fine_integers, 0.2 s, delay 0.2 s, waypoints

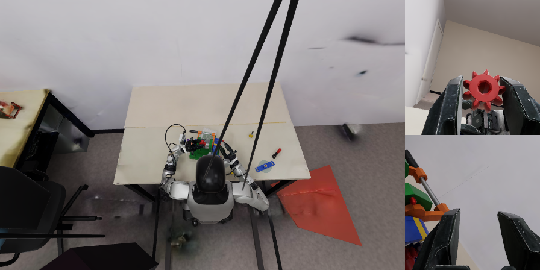R 274 -72 196, 79 56 26, 14 -57 81, 32. L 259 38 258, 4 -86 51, -97 9 23, 30. Camera -179 24 1119, 49 2 -87, 1 -100 -1
27413,-7202,19634,12131,12597,22393,3225,25878,3843,25756,9032,-6546,12181,2963

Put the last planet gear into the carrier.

24549,-2440,21834,7326,14077,23919,3208,25840,3873,25842,9046,-6565,12197,56
